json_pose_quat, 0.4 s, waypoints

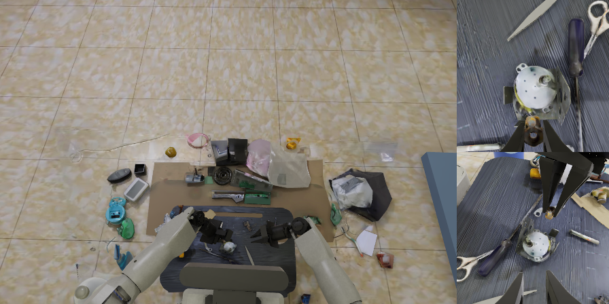R 417 -75 138, -13 86 -50, 98 18 5, 17. L 425 60 82, -17 -48 -86, -94 34 0, 14. Camera 60 -2 1487, 49 3 -87, 4 -100 -1
{"right": {"position": [0.417, -0.075, 0.138], "rotation": [0.370, -0.543, -0.674, -0.337], "gripper": 0.017}, "left": {"position": [0.425, 0.060, 0.082], "rotation": [0.216, 0.554, -0.789, 0.154], "gripper": 0.014}}

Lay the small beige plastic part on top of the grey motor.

{"right": {"position": [0.419, -0.077, 0.138], "rotation": [0.372, -0.544, -0.675, -0.332]}, "left": {"position": [0.419, 0.052, 0.072], "rotation": [0.219, 0.543, -0.796, 0.153], "gripper": 0.000}}
